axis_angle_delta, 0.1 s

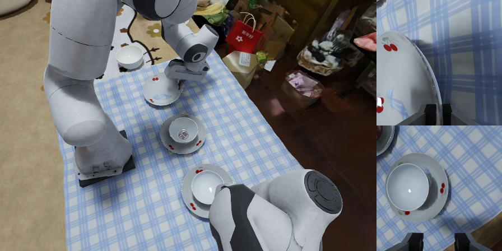R 329 25 167, -18 14 -97, 75 -63 -23, 31. L 366 632 40, -48 4 -87, 87 0 -48, 4. Camera 151 -3 774, 19 47 -86, 93 -37 0

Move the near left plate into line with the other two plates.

right gripper: 3.0
left position: 0.4 -0.4 -1.2; rotation: -0.53 -0.82 0.21 4.7; gripper: 0.0
